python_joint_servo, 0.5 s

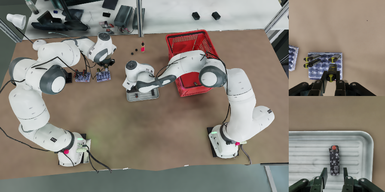R joints 27 56 39 -84 -41 125 -107, 381 72 30, 0 0 -100, -11 99 0, 35. L joints -29 24 1 -113 16 134 -48, 558 295 116, 6 19 -98, 18 -97 -18, 20. Camera -175 15 1166, 41 -1 -91, -5 -100 -1
right.servo_j([0.471, 0.984, 0.688, -1.467, -0.715, 2.188, -1.870])
right.gripper.move(0.035)
left.servo_j([-0.509, 0.414, 0.026, -1.977, 0.277, 2.338, -0.833])
left.gripper.move(0.020)

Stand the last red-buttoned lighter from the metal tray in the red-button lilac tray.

right.servo_j([0.467, 0.976, 0.688, -1.481, -0.718, 2.192, -1.865])
right.gripper.move(0.036)
left.servo_j([-0.508, 0.410, 0.026, -1.980, 0.277, 2.335, -0.832])
left.gripper.move(0.000)
